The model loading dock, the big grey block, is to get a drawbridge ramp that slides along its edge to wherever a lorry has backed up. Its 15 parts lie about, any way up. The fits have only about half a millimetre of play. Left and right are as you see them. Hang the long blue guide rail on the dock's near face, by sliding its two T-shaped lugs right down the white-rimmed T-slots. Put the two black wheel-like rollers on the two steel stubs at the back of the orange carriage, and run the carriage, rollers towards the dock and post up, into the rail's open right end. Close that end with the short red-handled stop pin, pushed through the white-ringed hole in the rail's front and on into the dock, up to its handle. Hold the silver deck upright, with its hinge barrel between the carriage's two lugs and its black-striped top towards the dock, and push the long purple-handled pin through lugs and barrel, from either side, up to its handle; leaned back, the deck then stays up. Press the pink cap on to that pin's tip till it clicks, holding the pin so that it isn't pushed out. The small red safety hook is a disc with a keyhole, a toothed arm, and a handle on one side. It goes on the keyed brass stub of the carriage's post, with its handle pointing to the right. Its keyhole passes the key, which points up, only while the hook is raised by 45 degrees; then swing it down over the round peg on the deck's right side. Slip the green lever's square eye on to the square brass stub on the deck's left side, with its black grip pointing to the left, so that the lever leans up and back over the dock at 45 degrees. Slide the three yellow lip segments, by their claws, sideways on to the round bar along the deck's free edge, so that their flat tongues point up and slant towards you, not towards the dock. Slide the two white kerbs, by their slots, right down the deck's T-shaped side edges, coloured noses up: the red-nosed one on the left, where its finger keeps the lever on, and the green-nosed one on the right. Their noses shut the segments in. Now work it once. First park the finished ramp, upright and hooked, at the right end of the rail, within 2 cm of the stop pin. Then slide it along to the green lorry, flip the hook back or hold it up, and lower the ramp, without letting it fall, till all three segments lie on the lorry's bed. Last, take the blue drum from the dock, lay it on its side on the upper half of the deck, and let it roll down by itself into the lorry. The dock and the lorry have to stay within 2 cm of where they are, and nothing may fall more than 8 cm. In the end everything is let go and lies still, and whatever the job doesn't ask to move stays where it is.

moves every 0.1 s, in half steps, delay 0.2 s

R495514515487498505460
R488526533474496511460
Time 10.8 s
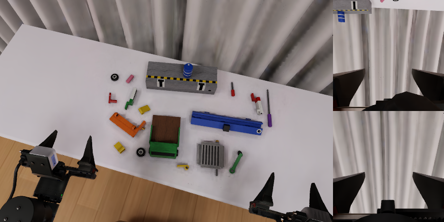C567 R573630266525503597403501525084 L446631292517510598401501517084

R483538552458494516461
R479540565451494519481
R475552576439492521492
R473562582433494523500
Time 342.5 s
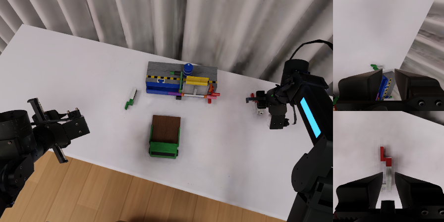C567 R589684338499596528600500504020 L434644307508571570476433570020

hold
hold
hold
hold
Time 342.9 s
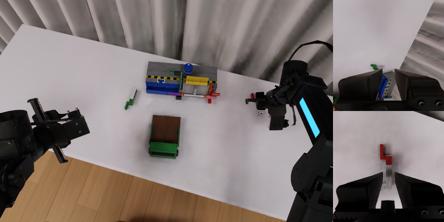C567 R589685338499596526600500504020 L434644307508571570476433570020

R500510502
R500518502498500500500
R500518502
R498514502
R499512504
R499512506
R501510506
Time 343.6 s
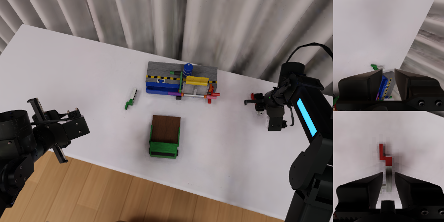C567 R589688338499597525600500504020 L434644307508571570476433570020

R501508506
R501508506
R501510506
R501506504502500500480
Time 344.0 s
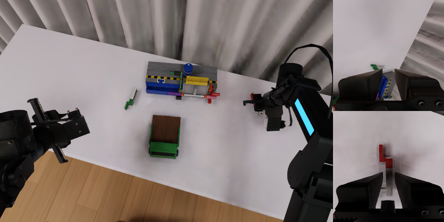C567 R589690338499597525600500505020 L434644307508571570476433570020

R500502502502500500480
R500500502500500500490
R500500502500500502490
R500500500500500502490
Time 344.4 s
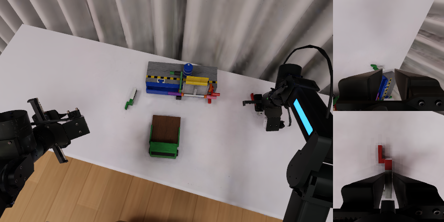C567 R589691339499597525600500505011 L434644307508571570476433570020

hold
hold
hold
hold
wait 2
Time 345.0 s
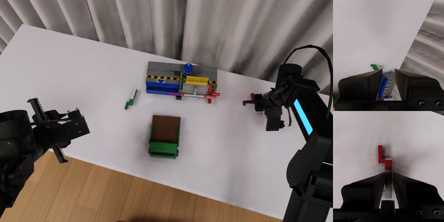C567 R589691339499597526600500505011 L434644307508571570476433570020

hold
R500484500 L514502501498494488507
R500468500 L529506505494490477507
R491450498500498502490 L549510509484482460500
R484438499501496504490 L561508513480478449500
R462426495500492510490 L572510513473470440500
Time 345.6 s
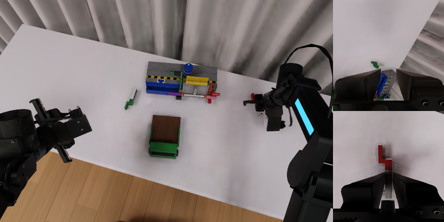C567 R588689338498597525600501505011 L437645307512572569468437571026

R444418486499488516490 L577514512466466437500
R427412479496486523490 L582514513462464438500
R414410475497484527490 L582514513458462439500
R401420470494482532490 L580514514455462441500
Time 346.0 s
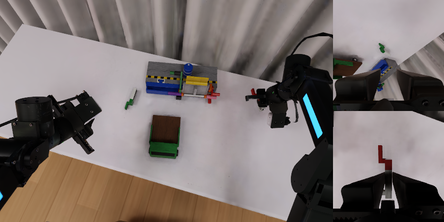C567 R583676336490597524599508509011 L451647310527576559438466571026

R394428467492480536490 L579516512451460446500
R387444462491480538490 L579516512448460451500
R384452458491482538490 L579514512445460453500
R381460459491482540490 L577514512441460458500
